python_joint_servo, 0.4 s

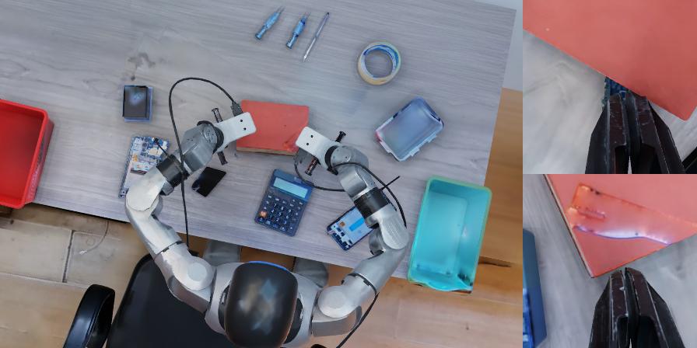R joints -64 -38 60 16 37 40 39, 334 -44 43, 17 51 -84, 95 -32 -1, 0. L joints -67 59 -65 5 -47 54 -32, 328 136 42, 22 -32 -92, -83 -55 -1, 0. Camera 177 39 1498, 5 1 -100, 20 -98 0
right.servo_j([-1.112, -0.668, 1.047, 0.283, 0.640, 0.702, 0.674])
right.gripper.move(0.000)
left.servo_j([-1.169, 1.027, -1.132, 0.085, -0.827, 0.947, -0.561])
left.gripper.move(0.000)

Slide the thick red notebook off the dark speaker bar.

right.servo_j([-1.092, -0.741, 1.036, 0.262, 0.633, 0.599, 0.750])
left.servo_j([-1.202, 0.923, -1.086, 0.056, -0.879, 1.001, -0.486])
